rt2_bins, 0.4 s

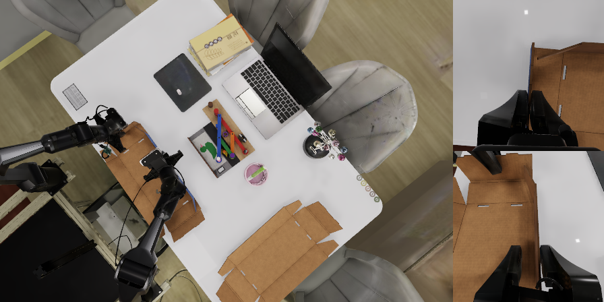R 378 71 50, 1 66 -75, 100 -5 -3, 21. L 323 240 57, 24 5 -97, -5 -100 -6, 2. Camera 533 -142 1063, 6 7 -100, 77 -64 0

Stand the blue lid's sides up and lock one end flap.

0 140 133 118 130 125 125 214 128 128 128 128 128 128 255
